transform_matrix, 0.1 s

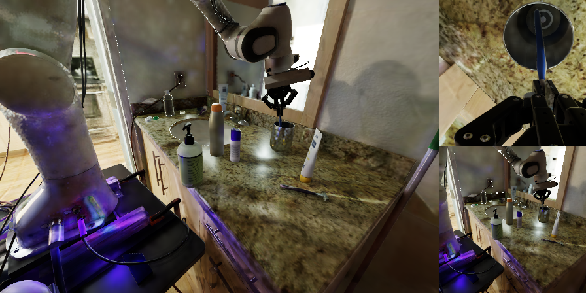R 651 -214 144, 31 -5 -95, -57 79 -23, 11. Camera -18 -507 327, 66 61 -44, 68 -73 2
matrix: -0.762 -0.571 0.307 0.651 -0.613 0.789 -0.053 -0.214 -0.212 -0.229 -0.950 0.144; gripper: 0.011

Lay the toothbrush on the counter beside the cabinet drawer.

matrix: -0.765 -0.573 0.294 0.645 -0.612 0.789 -0.052 -0.216 -0.202 -0.220 -0.954 0.204; gripper: 0.000
